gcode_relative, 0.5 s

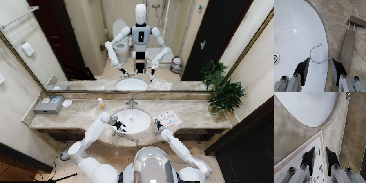R 624 -137 40, 81 22 -54, 52 13 84, 23. L 508 182 54, -1 -63 -78, -100 3 0, 46. Camera -86 67 1302, 67 0 -74, 1 -100 1

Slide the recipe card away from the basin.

T1 G91 G1 X9.3 Y18.0 Z-24.3 A-0.9 B1.7 C-2.9 S24.1
T2 G91 G1 X-0.5 Y-2.1 Z0.1 A0.0 B0.0 C-0.1 S46.5
